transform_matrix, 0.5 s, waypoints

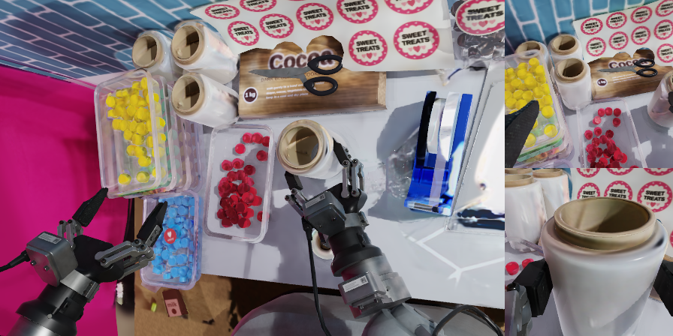R 374 20 100, 86 46 -22, 47 -88 0, 72. L 296 203 264, 80 -13 -58, -15 -99 1, 100. Camera 292 -192 701, 8 45 -89, 3 -89 -45
right matrix: 0.197 0.468 0.862 0.374 0.103 -0.884 0.456 0.020 0.975 -0.001 -0.223 0.100; gripper: 0.072
left matrix: 0.579 -0.147 0.802 0.296 -0.074 -0.989 -0.127 0.203 0.812 0.014 -0.584 0.264; gripper: 0.100

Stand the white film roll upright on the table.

right matrix: 0.199 0.467 0.861 0.371 0.106 -0.884 0.455 0.019 0.974 0.001 -0.226 0.088; gripper: 0.100
